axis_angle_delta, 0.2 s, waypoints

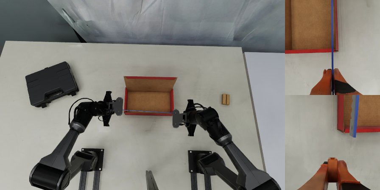R 204 -185 167, 15 9 -98, 99 -2 15, 10. L 239 162 158, 12 -34 -93, -99 2 -14, 2. Camera 60 22 971, 31 0 -95, 2 -100 0

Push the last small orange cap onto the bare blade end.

right position: 1.2 0.3 0.4; rotation: 0.94 -0.27 -0.19 0.6; gripper: 0.0
left position: 0.0 0.0 0.0; gripper: 0.0
